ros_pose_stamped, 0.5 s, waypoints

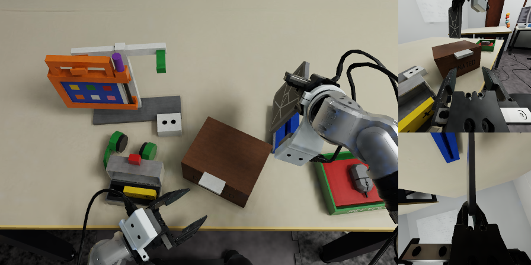R 416 -191 197, 77 -1 -64, 23 94 26, 8. L 244 0 65, 53 -85 0, -85 -53 -1, 55. Camera 78 -9 677, 46 -1 -89, -1 -100 0
right_pose: {position: {x: 0.4160, y: -0.1912, z: 0.1975}, orientation: {x: 0.160, y: 0.891, z: 0.070, w: 0.418}}
right_gripper: {position: 0.0080}
left_pose: {position: {x: 0.2442, y: -0.0003, z: 0.0648}, orientation: {x: 0.615, y: -0.348, z: 0.620, w: 0.340}}
left_gripper: {position: 0.0552}

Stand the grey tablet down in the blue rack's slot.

right_pose: {position: {x: 0.4262, y: -0.2068, z: 0.1584}, orientation: {x: 0.069, y: 0.905, z: -0.031, w: 0.419}}
right_gripper: {position: 0.0000}
left_pose: {position: {x: 0.2396, y: -0.0080, z: 0.0594}, orientation: {x: 0.618, y: -0.346, z: 0.614, w: 0.348}}
left_gripper: {position: 0.0563}
